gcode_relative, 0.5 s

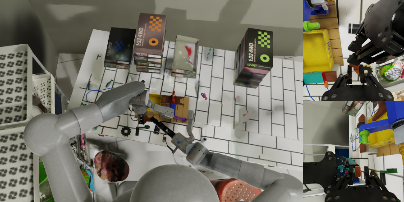R 423 29 130, 66 69 -31, -6 -36 -93, 21. L 432 75 125, -2 -11 -99, -99 16 0, 15. Camera 68 54 1236, 38 -1 -93, 2 -100 2

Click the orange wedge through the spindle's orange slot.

T1 G91 G1 X9.0 Y10.1 Z-4.2 A0.3 B-0.5 C0.1 S22.2
T2 G91 G1 X0.0 Y0.0 Z0.0 A0.0 B0.0 C0.0 S0.0
